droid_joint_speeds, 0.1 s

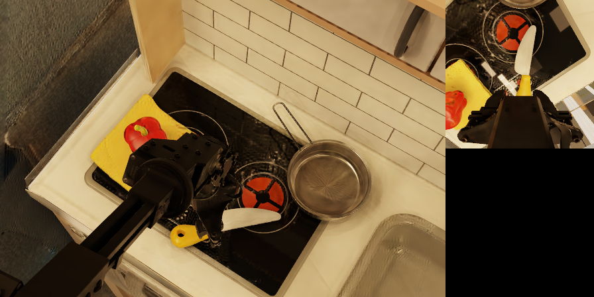R joints 7 10 31 2 47 43, 278 32 58, 1 1 -100, -61 -79 -1, 37. Camera 96 -113 765, 34 22 -92, 54 -84 0

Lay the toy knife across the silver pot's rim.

[-0.03, 0.02, 0.06, 0.00, -0.08, -0.05, 0.35]
